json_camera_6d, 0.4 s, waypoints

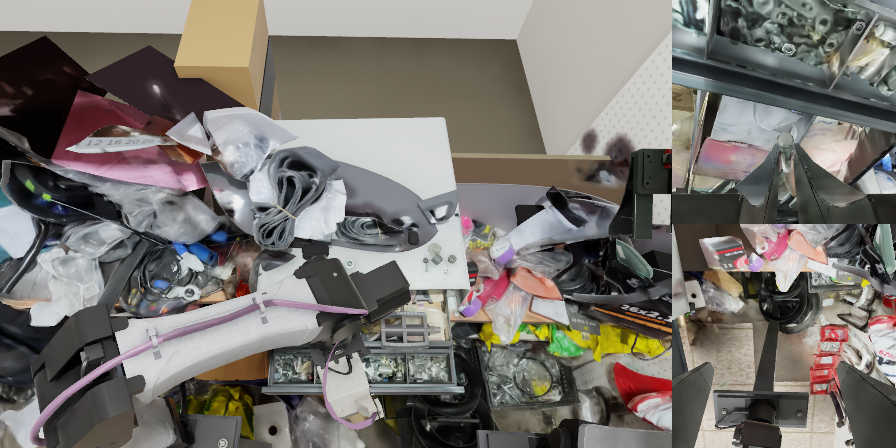R 403 1 554, -1 -2 100, 100 2 1, 87. L -17 169 707, 0 49 87, -94 29 -16, 9. Camera 1953, 1 -47 -88
{"right": {"position": [0.403, 0.001, 0.554], "rotation": [0.016, -1.000, -0.019, 1.000, 0.016, 0.006], "gripper": 0.087}, "left": {"position": [-0.017, 0.169, 0.707], "rotation": [0.332, 0.825, -0.458, -0.943, 0.290, -0.161], "gripper": 0.009}}

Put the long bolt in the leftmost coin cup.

{"right": {"position": [0.403, 0.001, 0.554], "rotation": [0.016, -1.000, -0.020, 1.000, 0.016, 0.007], "gripper": 0.087}, "left": {"position": [-0.012, 0.162, 0.697], "rotation": [0.331, 0.825, -0.458, -0.943, 0.313, -0.118], "gripper": 0.003}}
